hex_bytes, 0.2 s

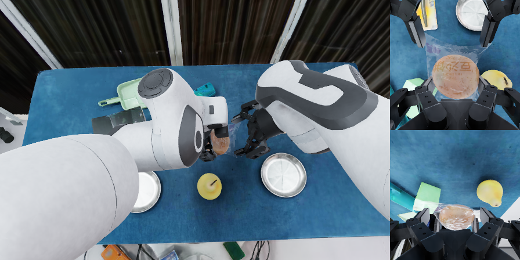R 99 700 268, -59 81 -2, 3 0 -100, 85. L 34 719 262, 34 94 1, 3 0 -100, 70. Camera 851, -2 92 38, 100 2 0

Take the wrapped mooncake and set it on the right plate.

80080080080080080000084C7DF8168008008002D3
